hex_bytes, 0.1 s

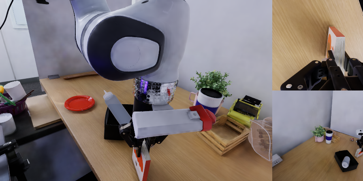R 48 314 266, -1 100 -2, -97 -1 -24, 20. Camera 399, 4 45 89, 100 -9 0

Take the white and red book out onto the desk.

7FA8007FD800800800FFF
